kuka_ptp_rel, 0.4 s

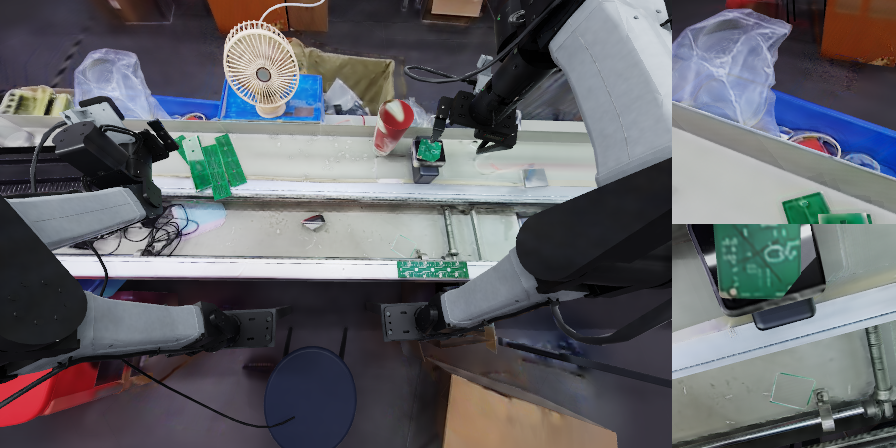R joints -7 107 106 -84 1 11, 360 -279 188, 9 -3 -100, -31 -95 0, 97. L joints 24 98 41 42 0 0, 433 424 148, 88 39 -26, 41 -91 0, 98. Camera 63 -1 559, 31 -4 -95, -4 -100 3

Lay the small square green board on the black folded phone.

END
